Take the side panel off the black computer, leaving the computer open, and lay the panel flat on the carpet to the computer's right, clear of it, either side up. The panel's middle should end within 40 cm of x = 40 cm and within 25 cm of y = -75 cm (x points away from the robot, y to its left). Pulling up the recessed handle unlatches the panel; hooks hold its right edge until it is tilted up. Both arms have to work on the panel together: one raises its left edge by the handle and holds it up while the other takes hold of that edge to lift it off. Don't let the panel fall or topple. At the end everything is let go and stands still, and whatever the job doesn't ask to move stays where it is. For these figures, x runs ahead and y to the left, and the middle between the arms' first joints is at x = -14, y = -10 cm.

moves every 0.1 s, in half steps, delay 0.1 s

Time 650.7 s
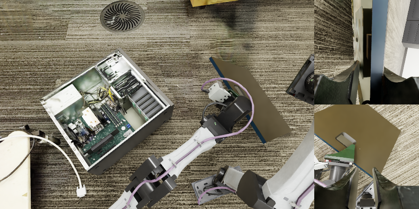C567 R595622311535572560587500450025 L585684328551541576546412516024

L465536518515480489476
L460528514516482487480
L457520515519482486484
L454528511516482487484
L454536511513482490484
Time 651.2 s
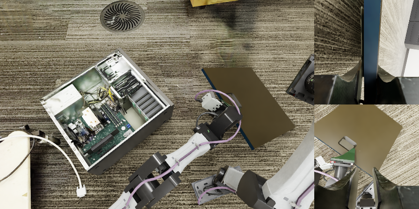C567 R595622311535572560587500450025 L582697325551539577544411516016

L454542511511482494490
L454544511509482495490
L455546510508482497490
L455544510507482499490
L455546510506482500490
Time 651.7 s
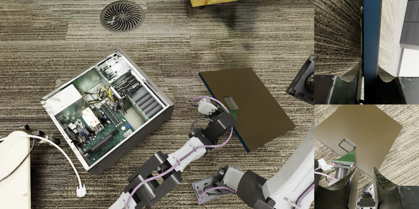C567 R595622311535572560587500450025 L581701324552535578540409514016

L454548511506482502490
L454550511504482502490
L454554511504482502490
L452556511503482503490
L452560511503482503490
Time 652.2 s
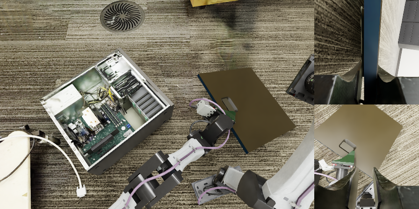C567 R595622311535572560587500450025 L580702324553534578538409514016

L454558511503482503490
L454558511502482505490
L454556511502482505490
L456556512502482505490
L456556512502482505490
L456554512502482505490
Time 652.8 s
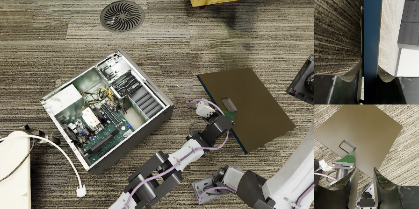C567 R595622311535572560587500450025 L580703324553533578537408513016

L458552513502484505490
L462546515501484507490
L468536515501486507490
L472532516503488508490
L473528517503488508490
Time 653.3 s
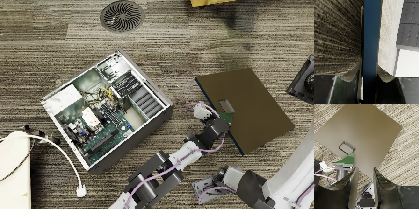C567 R595622311535572560587500450025 L578706323552532579535408514016

L476526516503490510490
L479524515501490509490
L482524512501494509490
L486524507499496508490
L491522505500498506490
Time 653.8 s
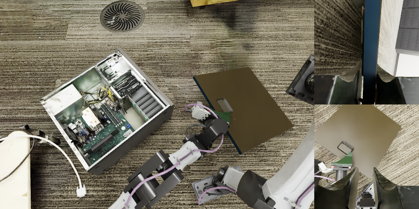C567 R595622311535572560587500450025 L575706325548531582535408514016

L496522500500500506490
L500522496498502506490
L501518492498504506490
L501516492498504506490
L501516492498504506490
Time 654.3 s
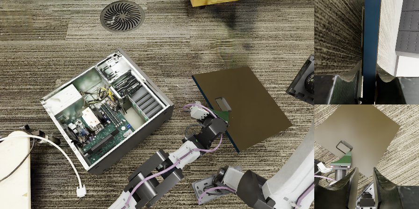C567 R595622311535572560587500450025 L574707326547531583536408514016

L501516492496504505490
L501516492496504505490
L501516492496504505490
L501516492498504506490
L501516492498504506490
L501514492496504505490
L501514492496504505490
L500514494496504505490
L501514492496504505490
L501514492496504505490
L500514494496502505490
L500512494496502505490
L500512494496502505490
L500512494
L500512494
L502510494
L502508494
L502506494
L504504495
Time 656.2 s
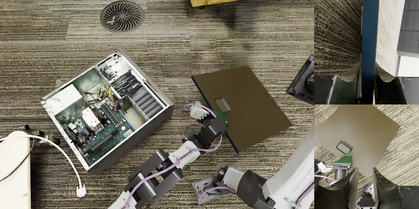C567 R595622311535572560587500450025 L574708326546532583537408515016

L504504495
L500514494498502504508
L499524493497502507500
L493544491493502512500
L492550493495502513508
L490554492494502515508
L487568490492500519500
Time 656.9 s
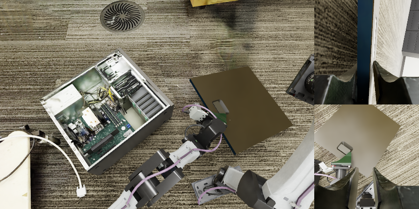C567 R595622311535572560587500450025 L573713325545537581541411517021

L483578489489500521508
L481580488488500523508
L483572489488502523508
L481572488488502525508
L479570487488500525508
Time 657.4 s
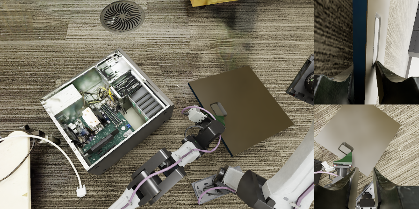C567 R595622311535572560587500450025 L572720324543541580546414520029

L479568487488500523508
L479566487489500521508
L479558487490498520508
L480552490491498518508
L482548491491498516508
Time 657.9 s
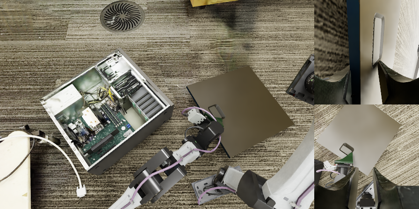C567 R595622311535572560587500450025 L570726323541546578552417521037

L482546491491498516508
L481544492491498516500
L483536493492498514508
L484530496495498513500
L486528497495498511508
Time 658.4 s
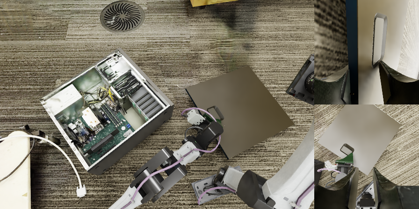C567 R595622311535572560587500450025 L570730322540550577554419524041

L486524497497498512500
L488520497498498510500
L488516497498498510508
L490516498498498510500
L490514498499498508500
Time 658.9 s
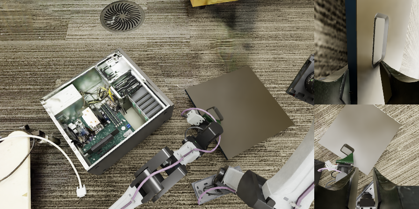C567 R595622311535572560587500450025 L569732322539552576556421525043

L493508501500498506508
L493504501
L493504501
L497500503502498501508
hold
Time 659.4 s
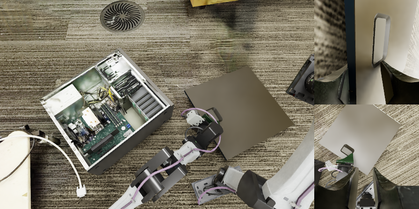C567 R595622311535572560587500450025 L568733321538554576558423526045

L498498504
L500494504503498497508
L500492504
L501492503
L503492503
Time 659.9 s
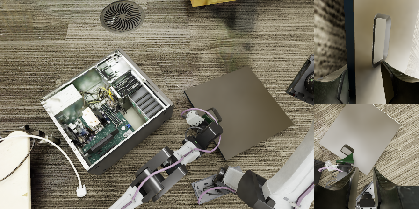C567 R595622311535572560587500450025 L568734321537554576559424526046

L503492503
L501490503501498498534
L501488503501498498534
L502486501500500500521
L502484496497502503500
L492486493493502506500
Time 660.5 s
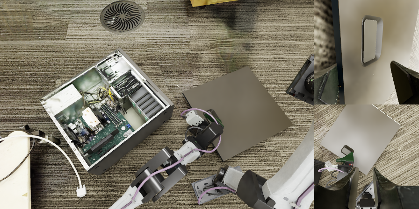C567 R595622311535572560587500450025 L567734322535554577560424526080

L484486487492502510500
L472486480489502515500
L459490474488502519500
L451486467485502520500
L451482467484502517500
L453462468486502514500
